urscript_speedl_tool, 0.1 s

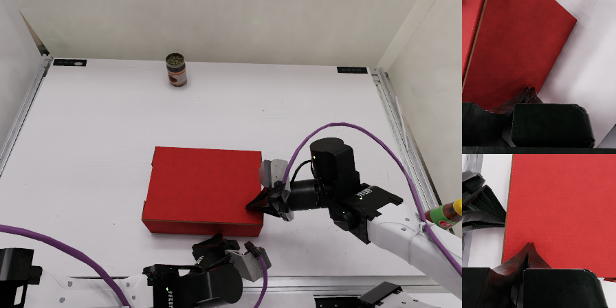R 65 580 212, -93 37 2, 1 -3 100, 0. L 2 663 167, 45 51 73, 42 61 -68, 3. Camera 702, 3 86 51, 100 -4 0

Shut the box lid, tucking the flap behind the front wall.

speedl(in_tool([0.069, 0.009, -0.046, 0.00, 0.03, -0.02]), a=5) # right
rq_move(255) # right
speedl(in_tool([0.000, 0.000, 0.000, 0.00, 0.00, 0.00]), a=5) # left
rq_move(248) # left
